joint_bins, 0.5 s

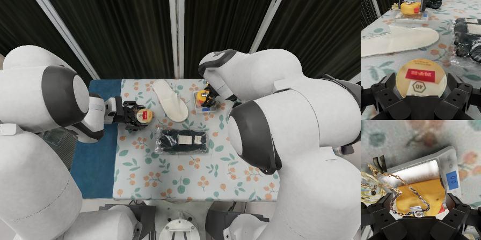R joints 25 32 -13 -117 59 145 19, 580 -75 35, 7 42 -91, -98 17 0, 85. L joints 9 31 7 -134 -82 117 118, 464 207 20, 22 -82 -52, -97 -26 -1, 85. Camera 86 17 859, 40 2 -91, 6 -100 0

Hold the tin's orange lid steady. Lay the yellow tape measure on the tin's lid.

128 129 128 128 128 128 128 134 128 128 128 128 128 128 128 135
